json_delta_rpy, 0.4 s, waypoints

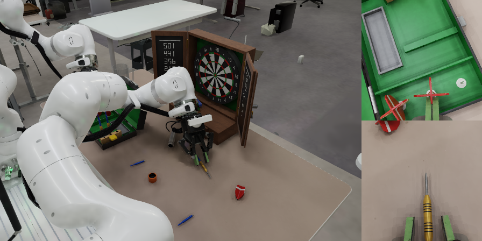R 463 -188 18, -24 -67 -71, -94 34 0, 29. L 325 314 57, -21 -51 -84, -93 36 1, 2. Camera -81 -697 720, 54 61 -58, 75 -66 0

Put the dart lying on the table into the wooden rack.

{"right": {"position": {"x": -1.2, "y": -3.4, "z": -3.9}, "rotation": {"roll": 0.0, "pitch": -0.1, "yaw": 0.1}, "grip": 0.01}, "left": {"position": {"x": 1.1, "y": -0.3, "z": -10.9}, "rotation": {"roll": -0.1, "pitch": 0.0, "yaw": 0.0}, "grip": 0.00}}
